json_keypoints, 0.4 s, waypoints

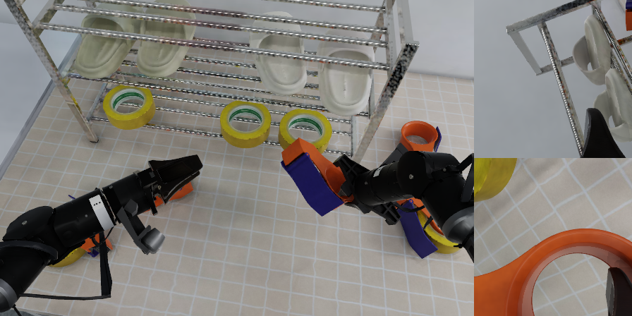R 369 -146 142, 27 27 -93, -51 -77 -37, 14. L 285 123 294, 67 -75 -4, 24 26 -93, 36. Camera 13 2 768, 54 10 -84, 18 -98 0
{"right": {"points": [336.9, -177.9, 253.0, 377.8, -132.2, 148.4, 360.2, -158.9, 135.6]}, "left": {"points": [205.2, 212.5, 298.5, 291.7, 130.5, 267.3, 278.4, 115.7, 319.7]}}

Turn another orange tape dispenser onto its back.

{"right": {"points": [296.1, -148.6, 300.6, 325.5, -61.0, 223.5, 311.9, -69.3, 211.5]}, "left": {"points": [201.9, 208.1, 292.6, 281.7, 119.8, 261.1, 269.5, 107.2, 313.3]}}
